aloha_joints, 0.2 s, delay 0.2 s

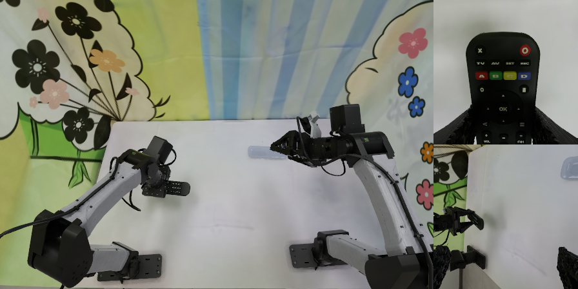R joints 2 67 69 -62 -43 19, 255 -185 260, 34 70 -63, 4 -68 -73, 94. L joints -26 81 57 -58 -3 -105, 238 203 95, 14 -2 -99, 97 -21 14, 47. Camera -91 15 898, 52 -1 -86, -6 -100 -3
[-0.455, 1.422, 0.991, -1.006, -0.050, -1.828, 0.50, 0.027, 1.175, 1.203, -1.088, -0.757, 0.337, 1.00]

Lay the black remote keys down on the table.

[-0.486, 1.205, 0.896, -0.792, 0.095, -1.683, 0.38, 0.219, 1.064, 0.830, -0.311, -0.965, 0.931, 1.00]
